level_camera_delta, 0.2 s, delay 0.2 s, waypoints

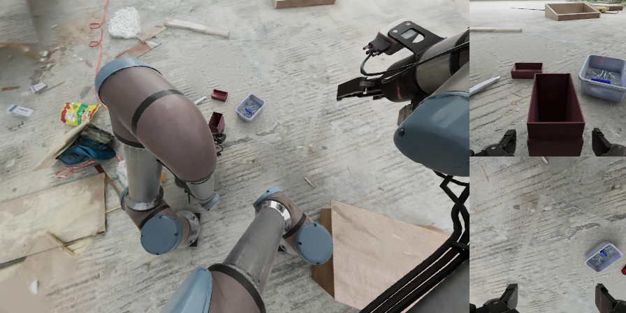R 309 325 285, 3 87 49, -100 2 3, 87. L -117 688 404, 24 55 80, 96 0 -29, 87. Camera 754, -2 94 34, 100 2 0

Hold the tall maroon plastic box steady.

R500500500500500500501 L500506500500500500501
